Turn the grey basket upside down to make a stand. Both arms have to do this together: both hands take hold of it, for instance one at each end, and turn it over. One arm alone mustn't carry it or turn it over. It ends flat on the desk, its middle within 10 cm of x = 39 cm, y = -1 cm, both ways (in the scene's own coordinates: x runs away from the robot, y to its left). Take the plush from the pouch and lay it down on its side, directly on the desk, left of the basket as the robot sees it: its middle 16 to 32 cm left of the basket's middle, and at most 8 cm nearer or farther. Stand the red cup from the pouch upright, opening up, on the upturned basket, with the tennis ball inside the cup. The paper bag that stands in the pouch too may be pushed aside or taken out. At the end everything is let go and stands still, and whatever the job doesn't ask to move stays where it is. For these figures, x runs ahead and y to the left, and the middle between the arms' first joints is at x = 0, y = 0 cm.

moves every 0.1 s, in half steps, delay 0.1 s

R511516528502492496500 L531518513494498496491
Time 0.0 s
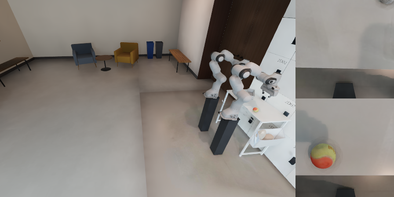C533 R861723603502600500507500400079e744639594 L850727729497600500511500401078e737638718

R522532557504482492500 L561534525490496492491
R538558598509470486490 L604560542482494489486
R547582628511462484489 L636584556476492489490
R552600642513456485494 L660600565472492489479
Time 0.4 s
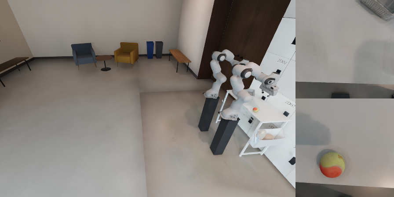C533 R864726611508600502515501401066e748638593 L857729732504600496513495401053e743636720

R554606648513454485500 L675612569472492489500
R556608648513454485489 L681616569474492489478
R560608647513454485500 L685618572476492489494
R562606647513454485491 L687618572477494487478
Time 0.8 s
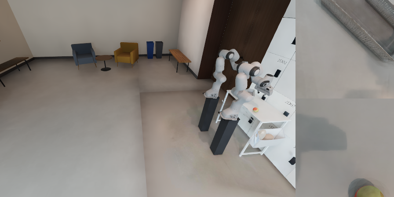C533 R871738633517598511537504407054e765634594 L878741742514597481517479404026e771633725

R568604649511454482500 L687616572477494485495
R572604651511454482491 L687618572479494485489
R574608651511454482495 L685622576479494485500
R574614649509454482500 L675624573479494485500
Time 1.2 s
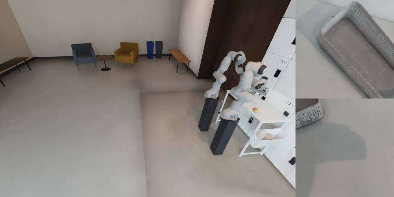C533 R878750654523595522558505419041e787633603 L902755751524592470520465408007e801640728

R574618649509456480505 L667624567477496485500
R572620643509458480500 L640604554479498487500
R570622637509460482500 L614584541480498489500
R564604607509468486500 L577554523486500491500
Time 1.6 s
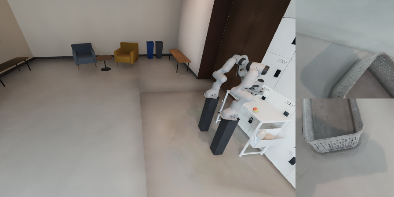C533 R885764675526591532575502434040e808641616 L922769760531588463521456413005e822654733

R557586582506478490500 L550530512490500494500
R542558548506488494500 L528514503494502496500
R529534527504494496500 L516506499494502496500
R517516515 L510506498494502498500
